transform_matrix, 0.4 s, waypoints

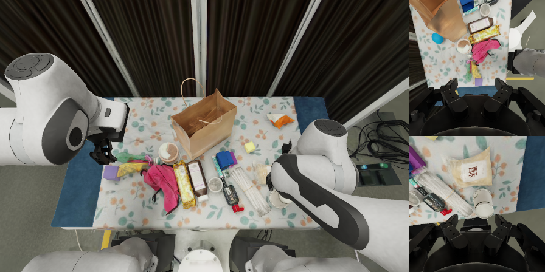R 252 -279 137, -29 4 -96, -12 -99 -1, 85. L 329 256 320, -2 -1 -100, -100 -1 2, 85. Camera 121 -23 901, 39 4 -92, 5 -100 -2
right matrix: 0.950 -0.117 -0.288 0.252 -0.110 -0.993 0.041 -0.279 -0.291 -0.007 -0.957 0.137; gripper: 0.085
left matrix: 0.009 -1.000 -0.022 0.329 -1.000 -0.009 -0.013 0.256 0.013 0.022 -1.000 0.320; gripper: 0.085

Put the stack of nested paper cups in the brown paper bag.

right matrix: 0.923 -0.213 -0.319 0.240 -0.202 -0.977 0.067 -0.302 -0.326 0.002 -0.945 0.123
